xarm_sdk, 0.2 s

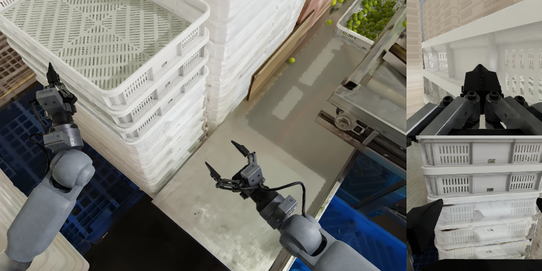R 519 75 526, 49 87 3, 87 -49 0, 97. L 553 570 653, 77 56 32, 59 -81 0, 0. Camera 181 2 1263, 44 16 -88, 33 -94 0
right.set_servo_cartesian([518.6, 75.4, 526.1, 1.9, -88.3, -121.2])
right.set_gripper_position(837)
left.set_servo_cartesian([553.0, 570.3, 652.6, -0.2, -71.5, -143.9])
left.set_gripper_position(0)

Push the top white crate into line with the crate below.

right.set_servo_cartesian([518.5, 75.4, 526.1, 0.9, -88.3, -120.2])
right.set_gripper_position(844)
left.set_servo_cartesian([558.8, 566.5, 646.4, -0.3, -72.1, -144.4])
